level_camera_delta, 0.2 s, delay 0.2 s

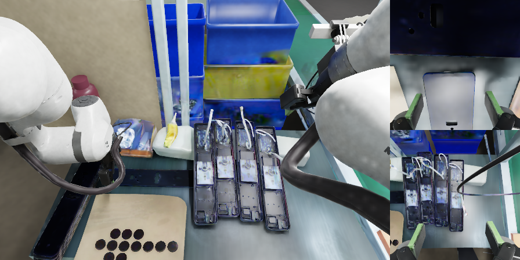R 242 344 402, 1 86 50, 100 -1 1, 86. L -289 747 520, 1 100 0, 4 0 100, 86. Camera 757, 0 71 71, 100 0 0

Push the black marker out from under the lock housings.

L500507496500501501499
